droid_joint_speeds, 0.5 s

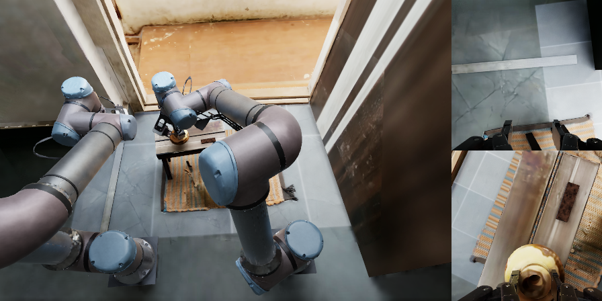R joints 118 -66 97 -122 -91 -86, 478 121 91, 1 0 -100, -91 -42 -1, 40. L joints 83 -95 124 -119 -89 91, 419 362 142, 0 0 -100, 99 -14 0, 52. Camera -153 -41 1055, 49 -3 -87, -6 -100 0

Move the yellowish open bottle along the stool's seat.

[-0.03, 0.03, 0.02, -0.05, 0.00, -0.03, 0.78, 0.00, 0.00, 0.00, 0.00, 0.00, 0.00, 0.41]
